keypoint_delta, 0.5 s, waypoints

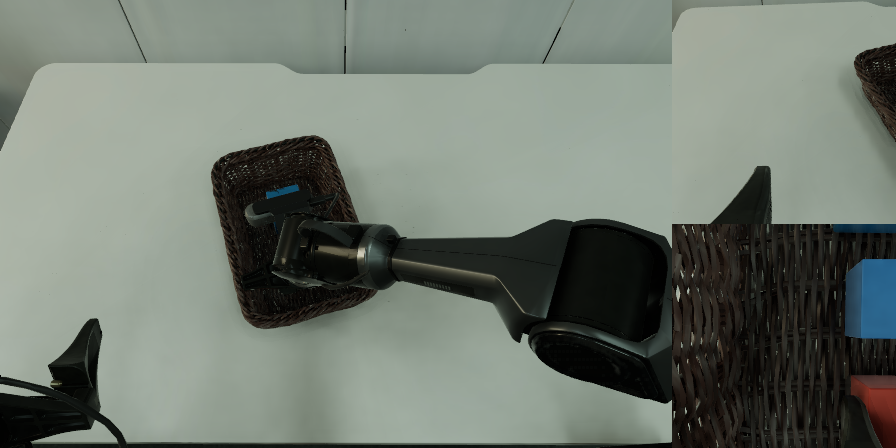R -47 627 274, -8 95 31, 95 -2 30, 28. L -254 377 105, -5 50 86, 100 4 4, 100. Camera 672, 0 87 49, 100 0 0

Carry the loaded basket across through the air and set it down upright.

R502477499481499496518499508 L510502587515537453550572459
